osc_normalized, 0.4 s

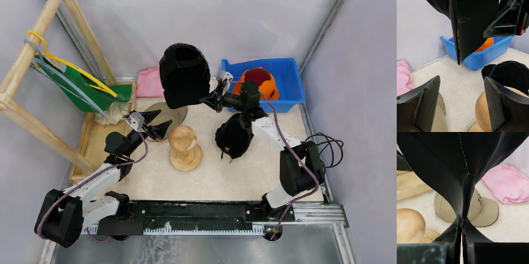R 386 -36 291, 37 93 -2, 93 -37 -3, 1. L 308 119 281, 70 -68 24, -70 -72 -2, 59. Camera -166 -38 983, 50 2 -87, 1 -100 -2

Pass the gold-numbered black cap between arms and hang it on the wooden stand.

[0.001, 0.004, 0.000, 0.000, 0.000, 0.000, 1.00, 0.000, 0.000, -0.002, 0.000, 0.000, 0.000, -0.33]
